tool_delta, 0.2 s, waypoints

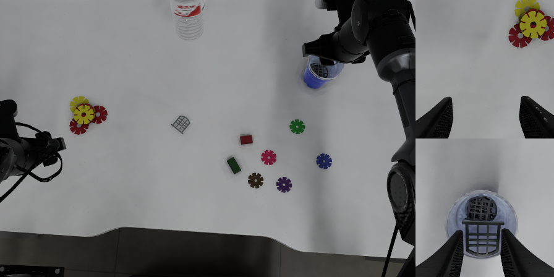R 238 750 351, -2 98 18, 100 0 9, 30. L -307 731 156, -9 97 24, 95 1 30, 57. Camera 874, 0 97 24, 100 0 0

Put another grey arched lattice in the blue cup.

R498500530500493499489 L500500500500500500501
